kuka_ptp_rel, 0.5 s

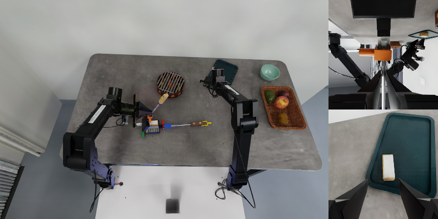R joints 6 127 95 -12 7 17, 590 -269 58, 68 -10 -73, -22 -97 -7, 52. L joints -7 88 60 -32 68 -118, 298 103 196, 7 -93 -36, 100 6 3, 6. Camera -126 47 979, 49 -1 -87, 1 -100 2

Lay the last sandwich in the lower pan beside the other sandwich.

R: PTP_REL {A1 -0.45, A2 1.18, A3 0.36, A4 1.31, A5 1.01, A6 -2.66}
R: GRIP(51.7)
L: GRIP(0.0)
